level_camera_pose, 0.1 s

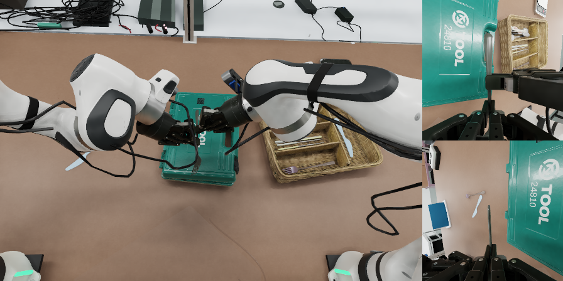R 4 664 373, -71 70 -1, 70 71 1, 4. L -5 663 332, 70 71 1, 71 -70 3, 7. Camera 903, 5 89 45, 100 -6 0
R501666343429570499570571501004 L499666333570571501571430503007

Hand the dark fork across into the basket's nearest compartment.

R501666343429570498570571501000 L497664333570571501571430503023
